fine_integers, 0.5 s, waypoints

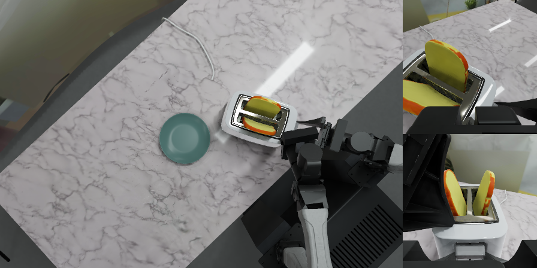R 284 -76 139, 87 46 -19, 47 -88 0, 42. L 301 -27 181, 66 -44 -61, -55 -83 0, 0. Camera 433 193 1320, 5 -3 -100, -70 -72 -1
28416,-7559,13894,-21424,-5381,-17715,4167,30085,-2721,18057,24967,-7498,12304,0

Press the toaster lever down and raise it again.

28358,-7504,11598,-21406,-5405,-17687,15,29857,-2488,17302,25248,-7617,11978,0
